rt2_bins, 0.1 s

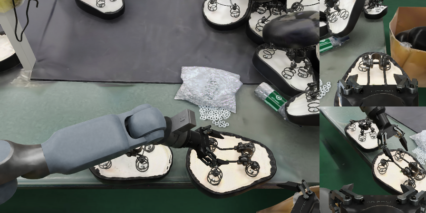R 364 -268 219, 35 56 -75, 85 -53 0, 103. L 533 -183 136, 13 -78 -62, -99 -16 0, 83. Camera 137 -25 944, 55 6 -83, 11 -99 0

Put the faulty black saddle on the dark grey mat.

0 128 128 128 128 128 128 0 128 125 124 128 127 128 62
